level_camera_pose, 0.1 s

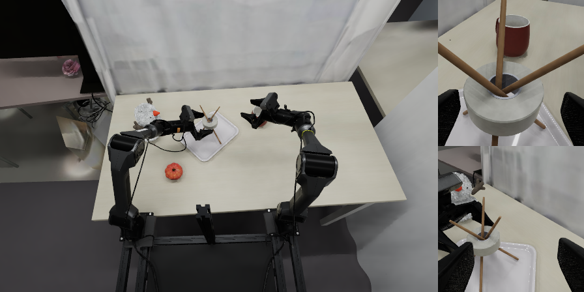R 116 781 601, -80 29 53, 56 2 83, 75. L -70 910 616, 87 34 35, 38 -3 -93, 95. Camera 1041, -1 88 48, 100 1 0
R529695400420529553556502583075 L483728404587534535538497407095

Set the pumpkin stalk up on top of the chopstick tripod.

R529695400420529553556502583076 L473726400582536545549498413100
